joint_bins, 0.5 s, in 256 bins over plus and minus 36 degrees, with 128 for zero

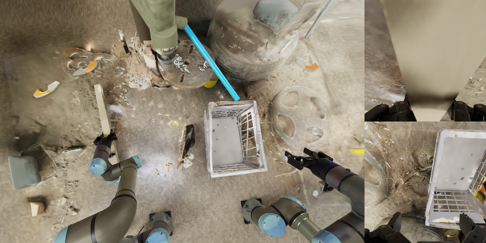R joints -70 -53 -112 -77 81 16, 377 -359 435, 49 2 -87, -3 100 0, 87. L joints 106 -56 119 -198 -95 5, 616 600 64, 70 13 -70, -18 98 0, 50. Camera 425 181 1113, 20 -8 -98, -11 -99 6

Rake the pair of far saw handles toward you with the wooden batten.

128 128 128 128 128 128 254 119 155 43 174 141 115 26
